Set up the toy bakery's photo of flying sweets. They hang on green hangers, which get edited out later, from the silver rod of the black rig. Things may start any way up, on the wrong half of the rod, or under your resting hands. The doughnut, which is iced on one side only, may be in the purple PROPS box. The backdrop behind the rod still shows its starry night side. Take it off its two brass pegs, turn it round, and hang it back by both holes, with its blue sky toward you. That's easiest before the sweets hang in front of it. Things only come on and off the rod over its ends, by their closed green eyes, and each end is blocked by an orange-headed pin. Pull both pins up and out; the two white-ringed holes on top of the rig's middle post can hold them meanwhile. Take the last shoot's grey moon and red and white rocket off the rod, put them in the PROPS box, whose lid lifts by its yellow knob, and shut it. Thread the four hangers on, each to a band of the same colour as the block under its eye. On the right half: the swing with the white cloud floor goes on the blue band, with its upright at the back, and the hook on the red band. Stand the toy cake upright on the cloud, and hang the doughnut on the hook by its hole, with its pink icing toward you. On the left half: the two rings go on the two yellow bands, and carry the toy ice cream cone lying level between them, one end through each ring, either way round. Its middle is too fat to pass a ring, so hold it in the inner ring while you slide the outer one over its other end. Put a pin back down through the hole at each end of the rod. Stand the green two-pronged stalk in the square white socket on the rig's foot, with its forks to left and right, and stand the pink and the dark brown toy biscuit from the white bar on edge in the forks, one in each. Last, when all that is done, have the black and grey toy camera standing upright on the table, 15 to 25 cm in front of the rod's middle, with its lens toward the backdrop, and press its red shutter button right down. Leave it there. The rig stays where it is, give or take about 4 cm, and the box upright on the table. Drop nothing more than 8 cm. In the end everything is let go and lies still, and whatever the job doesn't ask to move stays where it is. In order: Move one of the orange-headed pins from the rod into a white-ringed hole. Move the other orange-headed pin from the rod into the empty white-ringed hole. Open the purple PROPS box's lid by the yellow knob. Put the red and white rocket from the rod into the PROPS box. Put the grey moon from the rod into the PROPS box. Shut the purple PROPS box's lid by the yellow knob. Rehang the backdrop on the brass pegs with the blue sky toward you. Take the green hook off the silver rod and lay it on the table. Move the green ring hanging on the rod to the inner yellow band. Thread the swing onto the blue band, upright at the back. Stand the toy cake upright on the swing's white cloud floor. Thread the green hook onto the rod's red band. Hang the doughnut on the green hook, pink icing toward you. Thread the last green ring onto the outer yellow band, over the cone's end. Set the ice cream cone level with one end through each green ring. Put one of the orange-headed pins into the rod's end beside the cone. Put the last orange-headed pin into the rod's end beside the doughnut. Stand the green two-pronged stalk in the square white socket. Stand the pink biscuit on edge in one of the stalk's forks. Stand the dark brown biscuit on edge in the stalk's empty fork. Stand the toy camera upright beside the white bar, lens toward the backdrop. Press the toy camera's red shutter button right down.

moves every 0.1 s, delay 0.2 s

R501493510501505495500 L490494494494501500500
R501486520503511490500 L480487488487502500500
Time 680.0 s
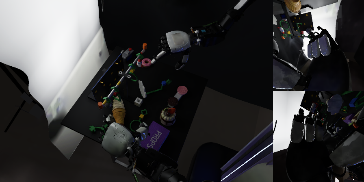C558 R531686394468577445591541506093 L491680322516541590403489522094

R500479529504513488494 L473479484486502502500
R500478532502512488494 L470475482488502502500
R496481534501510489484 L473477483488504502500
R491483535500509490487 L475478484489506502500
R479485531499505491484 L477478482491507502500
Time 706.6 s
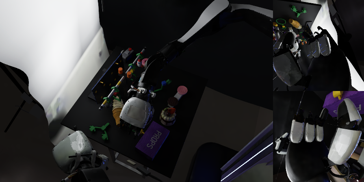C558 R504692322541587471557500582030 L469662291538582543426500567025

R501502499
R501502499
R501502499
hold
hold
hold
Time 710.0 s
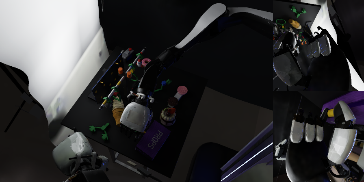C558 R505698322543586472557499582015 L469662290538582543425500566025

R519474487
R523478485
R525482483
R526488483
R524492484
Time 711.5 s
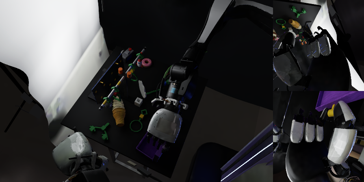C558 R527683307542586472556500583015 L469662290538582543425500566025

R503501499
hold
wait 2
R501500500500500500523
R501500500500500500523
R501500500500500500516
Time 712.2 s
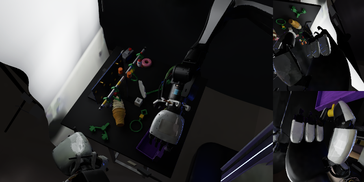C558 R528684306542587472556500583015 L469662290538582543425500566025

R500500500500500500511
R500500500500500500507
R500500500500500500506
R499500501500500500505
hold
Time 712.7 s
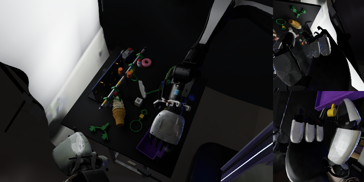C558 R528684306542587472556500583028 L469662290538582543425500566025

R499487501 L502496514497505505500
R498473501501501500500 L504492528494510511500
R496465507500504500500 L507489538493513515500
R494463512499506501500 L508488541493513516500
R495475527499508499500 L508491533493510513500
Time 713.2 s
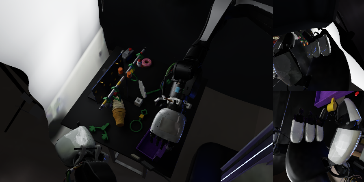C558 R529678306543586472557498582029 L470661294533587536429497571025

R496485536499509499500 L507493528494509511500
R496489541499511498500 L507494525495508510500
R497493529500508499500 L505496517497505507500
R498495529501507499500 L506497517497506507500
R499494532500507500500 L506497519496507508500
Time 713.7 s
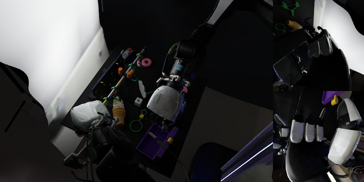C558 R527669317541584465567499574029 L472658306520595523441492580025

R499494540500509499500 L508495524495507509500
R499496530500507499500 L507496519496506507500
R499496530500508500500 L508495521496506507505
R501495533500509500500 L509495523496506508505
R500494540500510500500 L510494527495508510500
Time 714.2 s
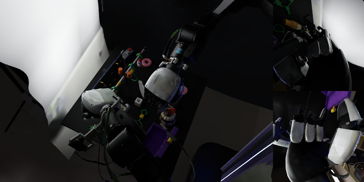C558 R526667333538584460576497565029 L475656315509598515450491586025

R499495529500507500500 L509495521497506507500
R500495529500508499500 L509495521497506507500
R501495533500509499500 L510495523495506509500
R500495540500511500500 L512494528494507510500
R500496529500508500500 L510495523496507507500
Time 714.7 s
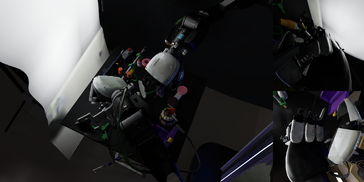C558 R527665347533584456584496555029 L478654324496600508458491590026

R501496529500508500500 L510496523497507507505
R503496533499509500500 L510497524496506508505
R503496540499511500500 L513497528495507510500
R502497529500508500500 L512497523496506507500
R502497529500508500500 L512499524496506507500
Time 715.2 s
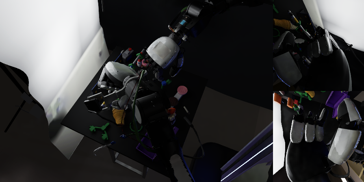C558 R527663362527583451591496542029 L482652333483599502467493594026

R503497533500509500500 L512500527496506509500
R504497540499512500500 L515501531495508510500
R503498531499509501500 L514500526497507507500
R503498532500509501500 L515501527497507507505
R503498536500510501500 L516501529497507509505
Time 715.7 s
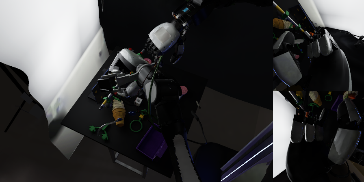C558 R528662376519583448596496528029 L487652344470595497477495597026

R504497540500511501500 L519503534496509510500
R503498531500509500500 L517502527497507507500
R504499530500509500500 L517503525498506507500
R505499534499509501500 L519504527498507510500
R507499539499511501500 L522506530497508511500
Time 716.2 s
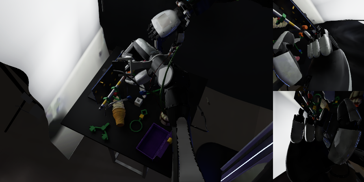C558 R530661392511584446599496514029 L493653356458591497486497599027

R505499530499509501500 L519504523497507507500
R506499529500508501500 L519506521498506507500
R507499533499509501500 L520509522499506509500
R509499538499511501500 L524512525498508511500
R507500530499508501500 L521509519498507507500
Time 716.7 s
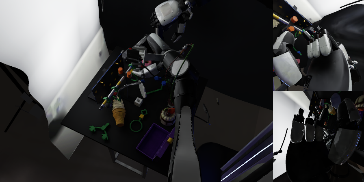C558 R532661404503583445600498501029 L499654365446584499494498600027

R507501529499508501500 L521511517499506506500
R507500532499510501500 L520514517500506508500
R508500538499511501500 L522518519500507509500
R506501529500508501500 L519514515500506506500
R504501514499504501500 L517517517500507507500
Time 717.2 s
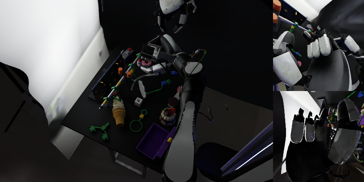C558 R535661420492583444599499485029 L508660374433574504504499600027

R501500503 L516522521502508509500
L514522517501506507500
L510523517500506507500
L504521518502506508500
L501522516501505508500
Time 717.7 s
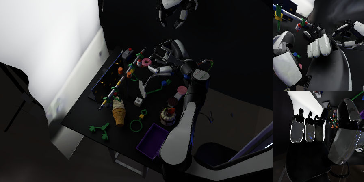C558 R536661426489582444598500480029 L515668381426566512514498599027

L499520513500504507500
L497516511500503505500
L497513508500502504500
L497510507500502504500
L498508506500502503500
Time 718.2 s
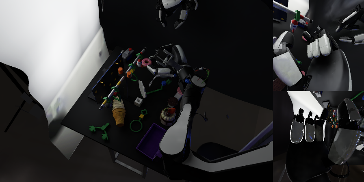C558 R536661426489582444598500480029 L514677388419556520522498597027

L498508505500502503500
L498507505500501503500
L497507505500501503500
L498506505
L499504503
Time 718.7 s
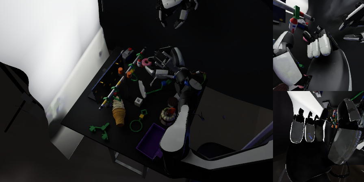C558 R536661426489582444598500480029 L513680390417552522525499597027

L500502501
hold
hold
L493499503500500501500
L487499505500500502500
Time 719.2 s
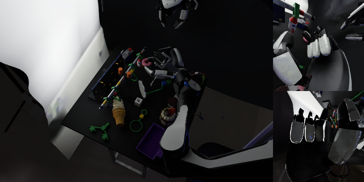C558 R536661426489582444598500480029 L513682391417551522525499597027

L484498505501499503500
L488497504
L491498504
L493498504
L492497504
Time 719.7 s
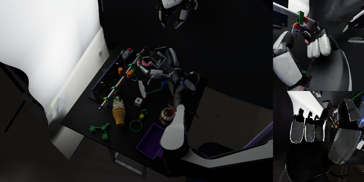C558 R536661426489582444598500480029 L508682392416549522525499597027

L492497504
L491497504
L491497504
L494498503
L497498502500500500471
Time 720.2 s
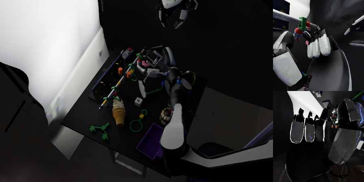C558 R536661426489582444598500480030 L504682393416549522525499597027

L500498502500500500471
L500498501500500500482
L500498501501500500485
L500498501501500500485
L500498501500500501485
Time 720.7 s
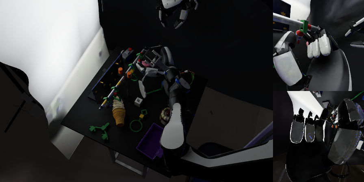C558 R536661426489582444598500480030 L503682394416549522525499597018

hold
hold
hold
hold
L506499510
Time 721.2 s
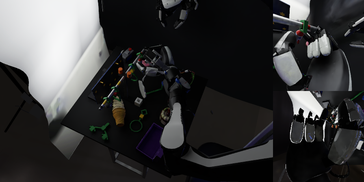C558 R536661426489582444598500480030 L503682394415548522525499597018

L511498519
L517498527
L519499530
L519500530
L519501530
L522508518500503492490
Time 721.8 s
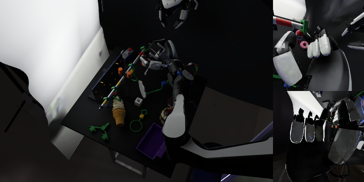C558 R536661426489582444598500480030 L508681403415548522525500597018

L525514507500507486490
L522517491499506483490
L516517479498504482490
L509514469498500481490
L503510463498497482490
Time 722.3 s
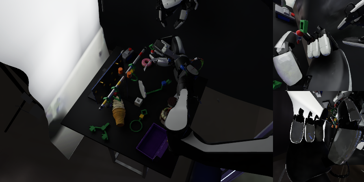C558 R536661426489582444598500480030 L519686408428564527530493595018

L498503459498495482490
L495499457499494482490
L490496457499493483490
L488494457499493485490
L489495469499495490490
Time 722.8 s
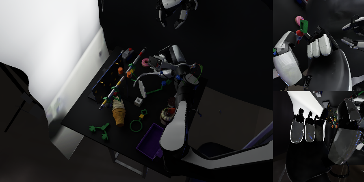C558 R536661426489582444598500480030 L523690391454586522522486597018

L488494468498496490490
L489494465498495487490
L490494469499495489490
L486495467498495490490
L488496463498495487490
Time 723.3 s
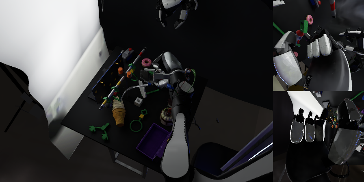C558 R536661426489582444598500480030 L520688376473595517511485598018

L489496468498496489490
L486497466497495490490
L489500463497494486490
L492500471497495490490
L488501470497494490490
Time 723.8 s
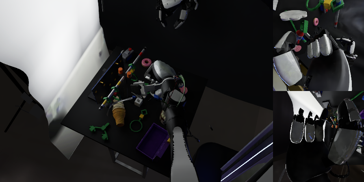C558 R536661426489582444598500480030 L517687362494599513501487599017

L491504466496493485490
L489506462495492483490
L485506461495491485490
L485506462496491485490
L488505463496491484490
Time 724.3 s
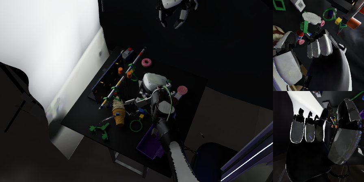C558 R536661426489582444598500480030 L516688350517598509490493599017

L490504463497490484490
L491504462498490485490
L495504462498488484490
L497503462498487485490
L500503465498487486490
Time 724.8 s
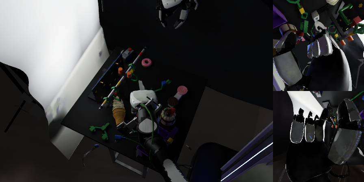C558 R536661426489582444598500480030 L513690334543590509475502597017

L504504467498487486490
L504506472498485486490
L504507476497484487490
L503509482497485487490
L502511486498485487490
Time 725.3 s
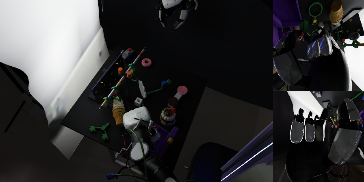C558 R536661426489582444598500480030 L514692320563575521454514588017

L501514491499489491490
L500515494499494495490
L502513497499497496490
L502511499
L501510499
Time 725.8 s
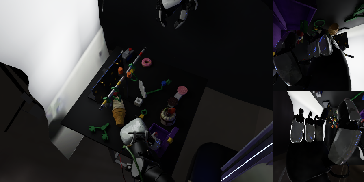C558 R536661426489582444598500480030 L515697315569565532442524578017

L501509499
L501509500
L501509500
L501506499
L501503499
